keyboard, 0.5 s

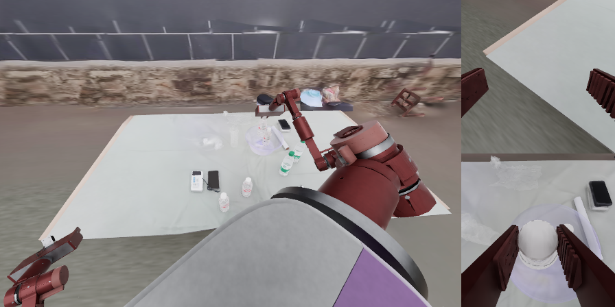R 237 595 890, -4 77 64, 100 0 7, 32. L -728 737 167, -52 60 61, 76 1 65, 92. Base. Head -40 48. Camera 927, 0 74 67, 100 0 0

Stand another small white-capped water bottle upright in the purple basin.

R> d1 f56 w49 x32
